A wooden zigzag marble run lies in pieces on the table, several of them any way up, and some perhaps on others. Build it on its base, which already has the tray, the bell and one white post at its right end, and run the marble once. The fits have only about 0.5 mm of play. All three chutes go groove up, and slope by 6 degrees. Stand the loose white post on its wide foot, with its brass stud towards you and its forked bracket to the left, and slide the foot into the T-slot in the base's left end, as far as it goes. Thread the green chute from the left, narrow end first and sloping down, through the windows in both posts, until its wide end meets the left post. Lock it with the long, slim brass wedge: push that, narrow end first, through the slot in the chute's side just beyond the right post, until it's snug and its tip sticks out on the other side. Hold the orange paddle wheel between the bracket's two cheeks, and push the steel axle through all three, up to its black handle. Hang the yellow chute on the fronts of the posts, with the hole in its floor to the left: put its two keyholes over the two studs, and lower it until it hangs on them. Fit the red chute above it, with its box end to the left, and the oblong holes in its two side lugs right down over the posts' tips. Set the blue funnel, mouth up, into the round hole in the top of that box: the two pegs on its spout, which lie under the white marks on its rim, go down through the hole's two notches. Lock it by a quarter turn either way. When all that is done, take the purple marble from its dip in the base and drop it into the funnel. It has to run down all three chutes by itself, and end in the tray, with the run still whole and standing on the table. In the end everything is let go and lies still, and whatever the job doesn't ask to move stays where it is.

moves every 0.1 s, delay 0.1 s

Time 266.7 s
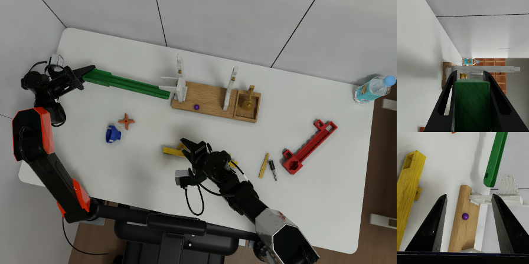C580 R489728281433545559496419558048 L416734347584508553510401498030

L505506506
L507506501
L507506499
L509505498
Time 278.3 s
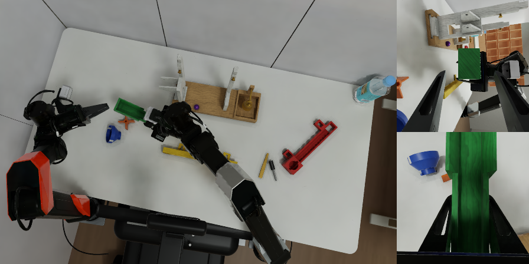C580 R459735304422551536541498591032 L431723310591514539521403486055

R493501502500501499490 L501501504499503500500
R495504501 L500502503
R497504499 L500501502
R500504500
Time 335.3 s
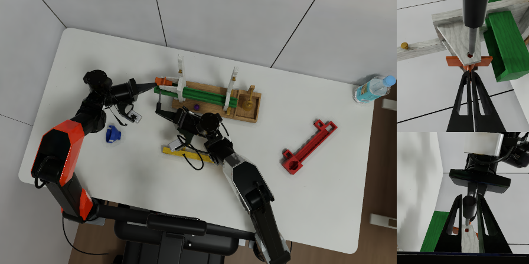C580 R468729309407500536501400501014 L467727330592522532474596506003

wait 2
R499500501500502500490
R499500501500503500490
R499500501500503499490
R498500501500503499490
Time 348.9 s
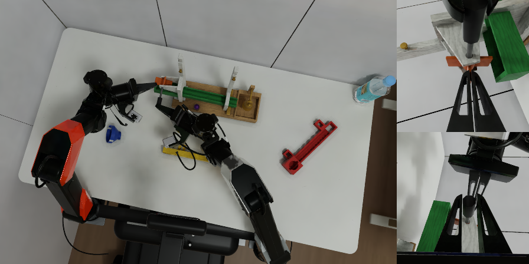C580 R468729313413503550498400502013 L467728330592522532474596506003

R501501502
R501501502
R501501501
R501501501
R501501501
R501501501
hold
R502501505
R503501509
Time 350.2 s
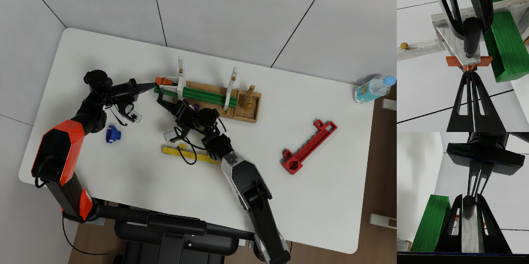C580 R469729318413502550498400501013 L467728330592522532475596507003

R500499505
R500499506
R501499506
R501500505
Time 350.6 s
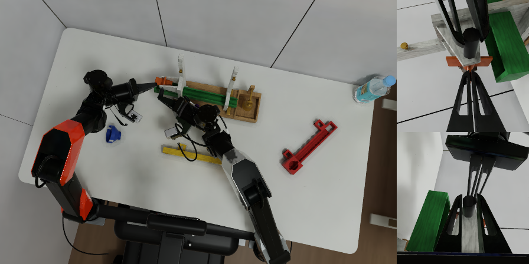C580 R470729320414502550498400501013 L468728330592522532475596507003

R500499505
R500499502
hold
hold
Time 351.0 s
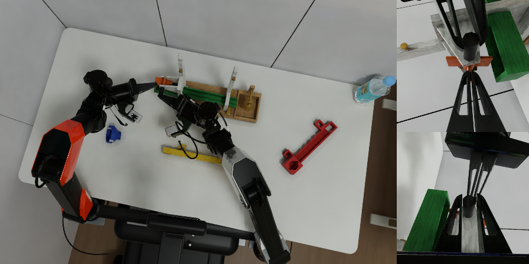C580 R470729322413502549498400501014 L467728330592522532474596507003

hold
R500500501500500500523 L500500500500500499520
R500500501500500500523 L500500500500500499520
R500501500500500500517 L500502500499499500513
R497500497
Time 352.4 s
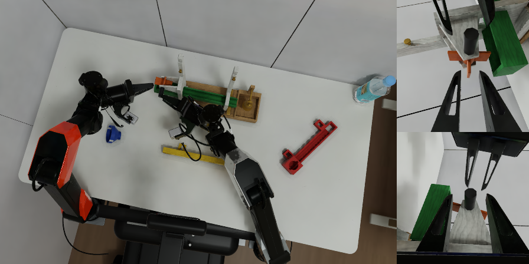C580 R473729320413503550498400501035 L464727329592522532475597505021

R509498496 L492497498
R509497497 L492496498
R508497498 L493497498
R505497499 L495498499
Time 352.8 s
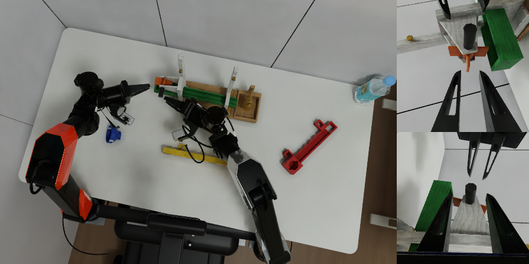C580 R475729318413503550498400502035 L461726328592522532475597505021

R503498500 L498498499
R502498500
R502498500
R502498500
R502498500
R502498501
hold
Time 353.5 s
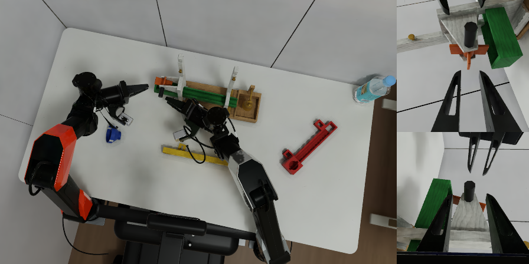C580 R476729318413502550498400501035 L461726328592522532475597505021

hold
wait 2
R502501497495501500510 L502492499502503499500
R504502495491502500510 L504484498504506498500
R507502491487503499505 L505474499505509498500
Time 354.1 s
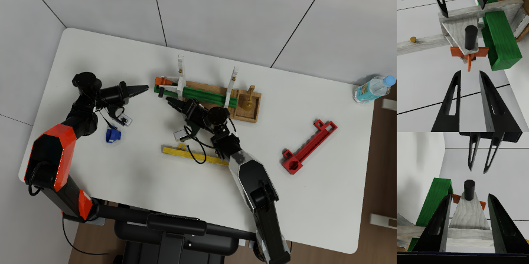C580 R477729317414505551498400507044 L461724327594521528476597508021

R508504488484503499500 L506468498506510497500
R509504485482503499500 L505464497506511496500
R511504484482504499500 L505464494506512497500
R512504483482504499500 L503468496505511497500
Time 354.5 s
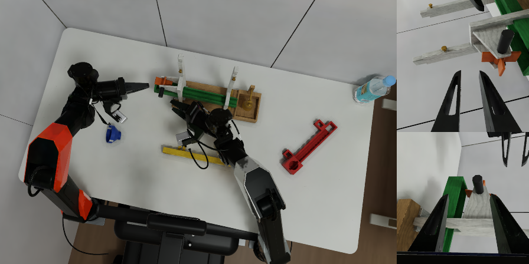C580 R481731312417519552498405531044 L464712324598515513483597518021

R512504482481504499500 L503472496504509497500
R513505482481505499500 L502480498503507498500
R514504481482505499500 L501485498502506498500
R514505480482504499500 L501493501501503499500
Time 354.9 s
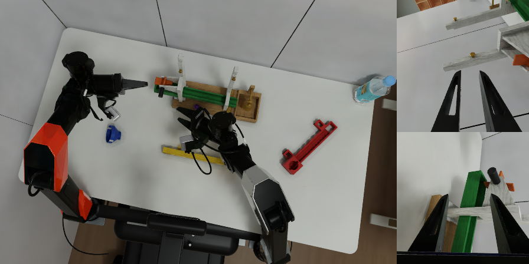C580 R486733305420533550500417556044 L464702322599511502489596524021

R514506480481505499500 L500500503
R515507479481505498500 L500502502
R515507477482505498500 L501502502
R515507477482505499500 L501501502
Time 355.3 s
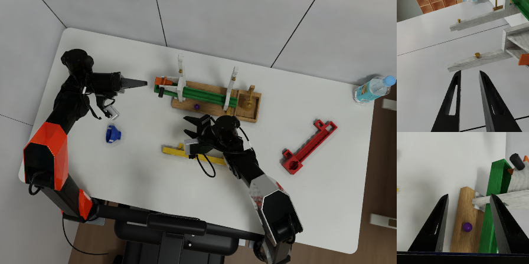C580 R492736296423547544504435576044 L464702322599511501489596525021

R515507476482505499500 L501501502
R515507476481506499500
R515506474481505499500
R515506474482505500500
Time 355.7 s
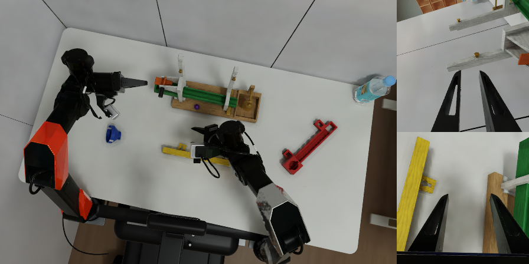C580 R497739287427559535509458590044 L464702322599511501489596525021

R515508475482505500500
R515512477482505499500
R513514481484505499500
R509511487489503499500
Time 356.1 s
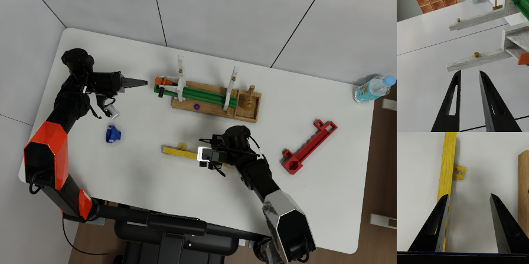C580 R503742278429566525516481597044 L464702322599511501489596525021

R507511490491502499500
R506510492492503500500
R506511492493502500500
R505510493494501499500
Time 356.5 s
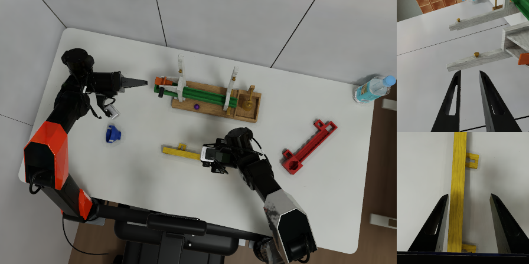C580 R505746274430568520519491598044 L464702322599511501489596525021

R504507496495501499500
R503507496495502500500
R503508496495502500500
R503509495495501499500
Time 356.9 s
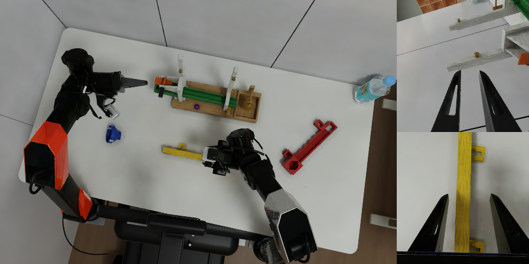C580 R507748272430570518521496598044 L464702322599511501489596525021

R503508496495501499500
R502506497497501500500
R501504499
R500503499
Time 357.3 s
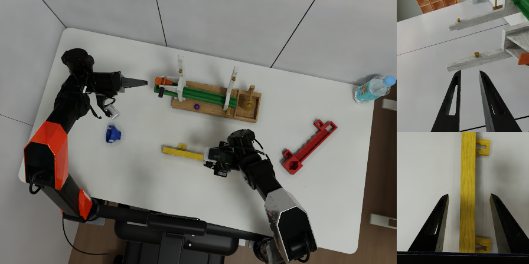C580 R507749271431570516522500598044 L464702322599511501489596525021

hold
hold
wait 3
R493508501
R486514503
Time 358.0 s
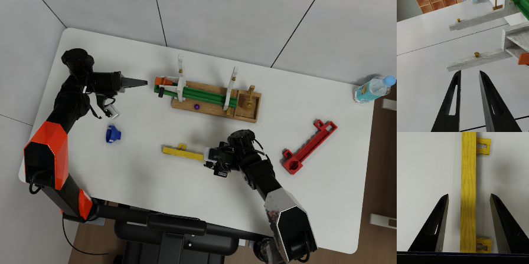C580 R507750272431570516523500597044 L464702322599511501489596525021

R488513501
R490512500
R490510502
R490510501
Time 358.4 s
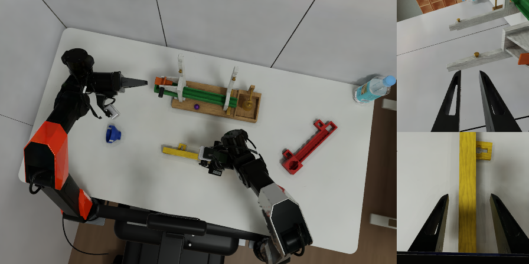C580 R502754273430570516523500597044 L464702322599511501489596525021

R492510500
R495506500
R495505500
R494505501
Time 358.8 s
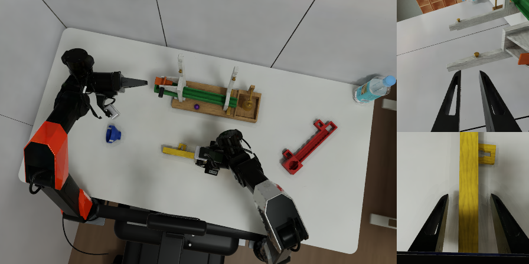C580 R500757273430570516523500597044 L464702322599511501489596525021

R494507500
R495507500
R496505500
R497503500
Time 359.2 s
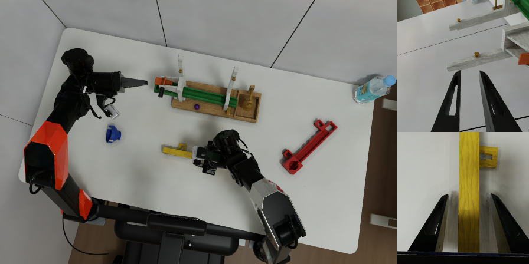C580 R498759273430570516522500597044 L464702322599511501489596525021

R498501500
hold
hold
hold
R500501500500500499460
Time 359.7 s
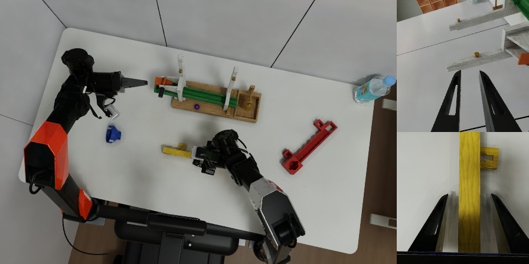C580 R498759273431570516522500597044 L464702322599511501489596525021

R500501500500500499460
R500500500500500500470
R500500500500500500482
R500500500500500500482
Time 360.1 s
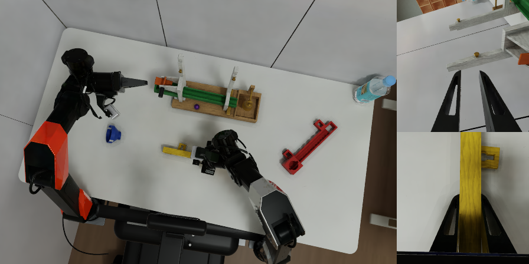C580 R498760273431571516522500597019 L464702322599511501489596525021

R500500500500500500482
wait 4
R500487500
R499473500
R499461505507499500490
R499453511514498499490
R500462514517499497490
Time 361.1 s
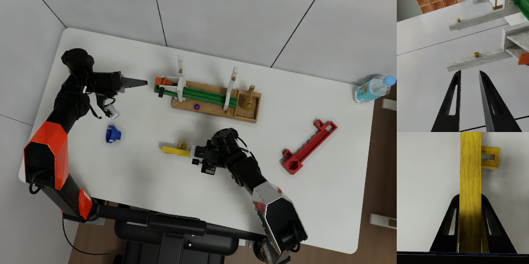C580 R498749275433572519522495597019 L464702322599511501489596525021

R500471517520499497490
R501477517520498496490
R501478517520499496490
R501477518520499497490
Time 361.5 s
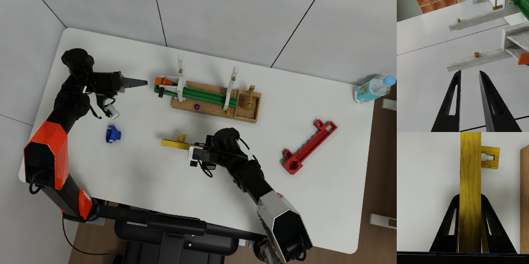C580 R499741282438569536518468593019 L464702322599511501489596525021

R501477518520499497490
R501478519520499497490
R501479518520499496490
R501480518520499496490
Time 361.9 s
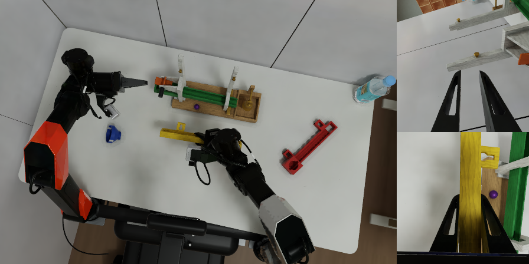C580 R499734289440562551514445582019 L464702322599511501489596525021

R500480518520499496490
R500480518520499496490
R500481518519499496490
R500482519519500496490
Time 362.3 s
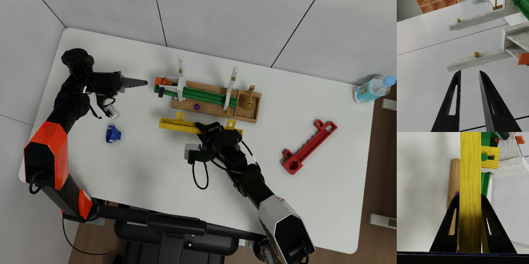C580 R499727296443549566508424564019 L464702322599511501489596525021

R500482520519500496490
R500483520519500495490
R501482521519501495490
R501482520519500496490
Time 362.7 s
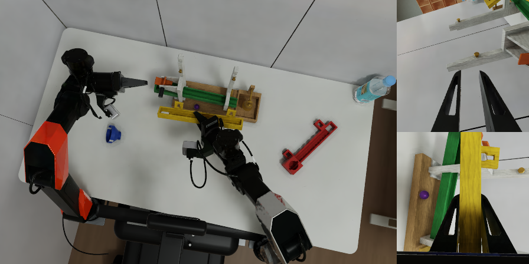C580 R499719305446531578500407538019 L464702322599511501489596525021

R501483520519500496490
R501483520518500496490
R501484519518500495490
R503487521514500497490
